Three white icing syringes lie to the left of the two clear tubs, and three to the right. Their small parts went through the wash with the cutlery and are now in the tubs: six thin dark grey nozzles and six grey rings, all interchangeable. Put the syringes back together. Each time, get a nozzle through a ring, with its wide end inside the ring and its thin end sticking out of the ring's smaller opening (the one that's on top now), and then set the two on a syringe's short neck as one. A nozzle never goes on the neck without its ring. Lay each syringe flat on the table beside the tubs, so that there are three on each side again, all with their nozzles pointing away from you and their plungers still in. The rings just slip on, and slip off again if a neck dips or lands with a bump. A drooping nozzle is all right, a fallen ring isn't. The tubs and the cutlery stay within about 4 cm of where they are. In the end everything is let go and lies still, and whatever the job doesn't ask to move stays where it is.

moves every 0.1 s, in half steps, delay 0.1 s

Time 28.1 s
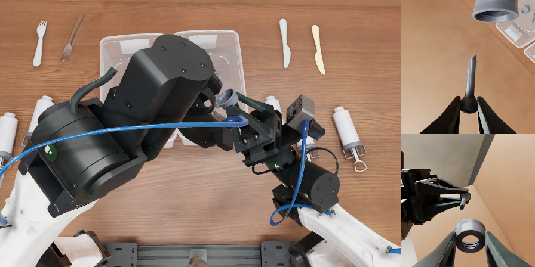C571 R517620303435439545521543588031 L506605314535551578432572484018

R496496499508502494500
R496496501508502494500
R498496501508502494500
R496496499508500494500
R498496501505500495500
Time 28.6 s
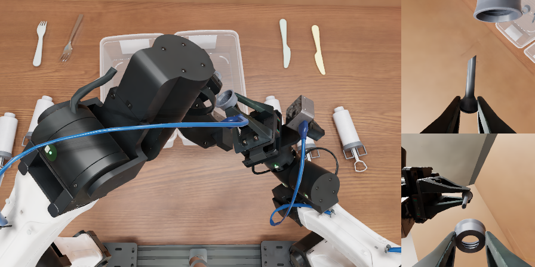C571 R516620303434439544521541588031 L506605314535551578432572484018

R500494502
R500492500
R500492500
R500490500
R502490500
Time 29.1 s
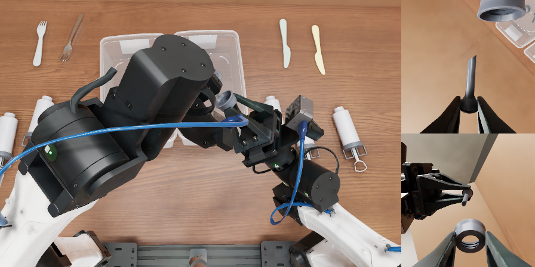C571 R516621303432440543522539589031 L506605314535551578432572484018

R502492500
R502496500
hold
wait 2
L502512500499500498500
L504522499497502497500
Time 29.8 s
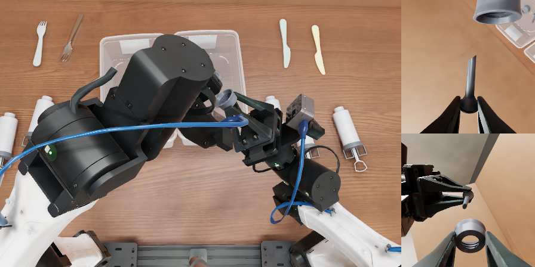C571 R516620303433440543522539589031 L506605314536551578432572484018

L501528494495502497500
L495518488498502493500
L489500485500502492500
L489498485500502492500
L493498486500502492500
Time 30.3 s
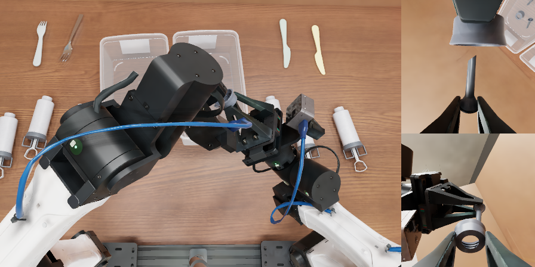C571 R516620303433440543522539589031 L508612315535554577431570482018

L495504486498502491500
L497500489498502493500
L499496485499502494500
L500494482502502492500
L503496480501500494500
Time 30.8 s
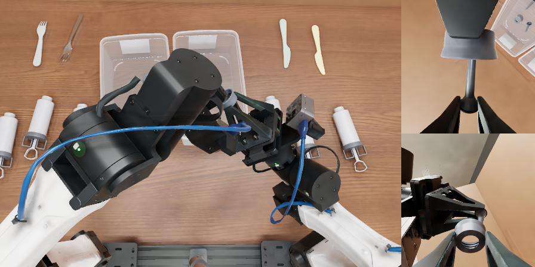C571 R516620303433440543522539589031 L509615314536554576432571482018

L500494482
L501496486
L494496492
L492494492
L492492492
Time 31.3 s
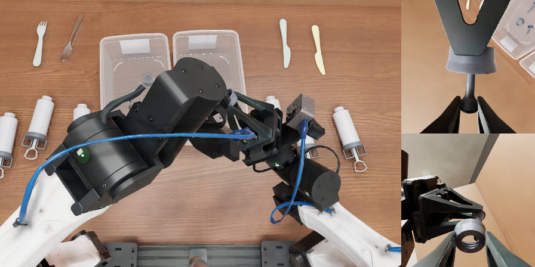C571 R516620303433440543522539589031 L510615313538553576432572483018

L492492492
L491492494
L493494494
L495496497
hold
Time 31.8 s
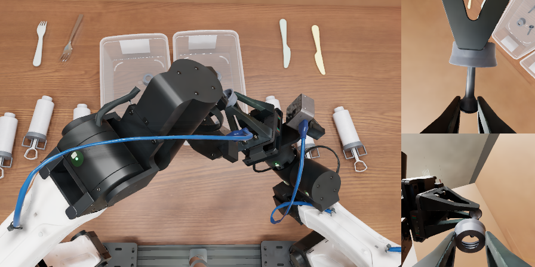C571 R516620303433440543522539589031 L509614312538552576434573483018

hold
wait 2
L507504496
L515508489498502500500
L518514484
L515516487
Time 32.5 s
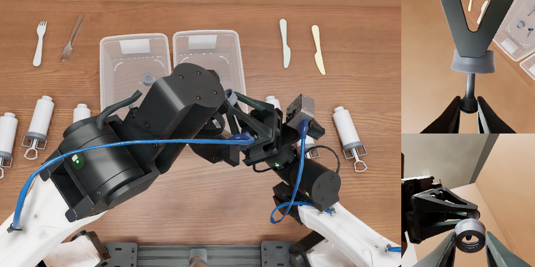C571 R516620303433440543522539589031 L511615310539553575434573483018

L513512491
L507502496
L505498497504496499500
L505500497504496499500
L507502496505496497500
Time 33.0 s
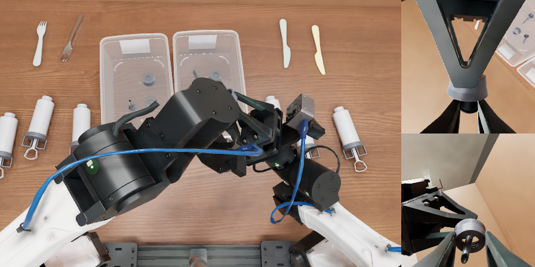C571 R516620303433440543522539589031 L514618308540555573432572483018

L507500496505496497500
hold
L504498501
L504498501
L504498501
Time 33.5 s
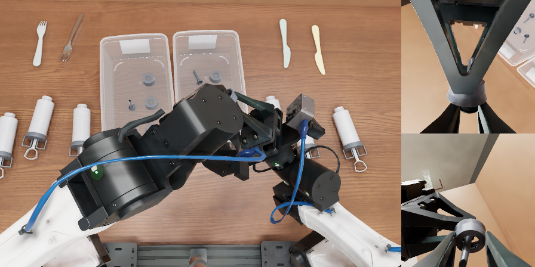C571 R516620303433440543522539589031 L514618307539554575433572483018

L504498501
L504498501
L504498501
hold
hold
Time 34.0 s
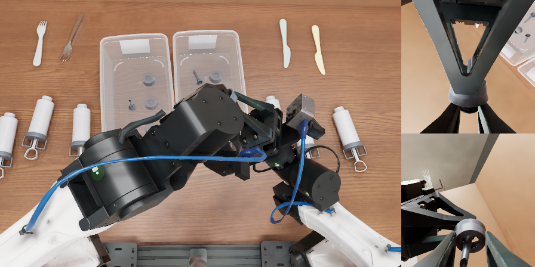C571 R516620303433440543522539589031 L514618307539553575433573483018

hold
hold
L502502500500500500527
L502502500500500500527
L500504500500500502515
hold
